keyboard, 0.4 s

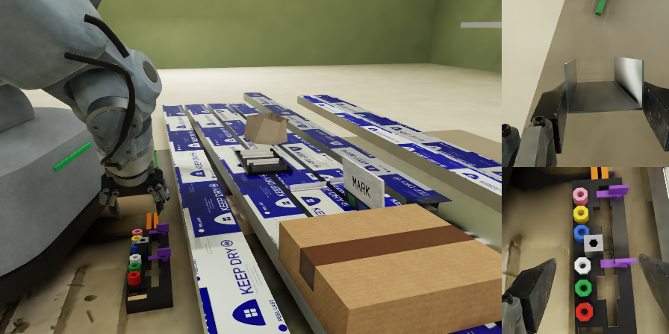R -198 311 613, -13 83 54, 97 0 23, 64. L -530 317 1318, 22 96 15, 57 -1 -82, 50. Camera 448, 0 34 94, 100 0 0

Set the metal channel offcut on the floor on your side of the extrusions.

R> x1 L> a6 f18 w2 x10
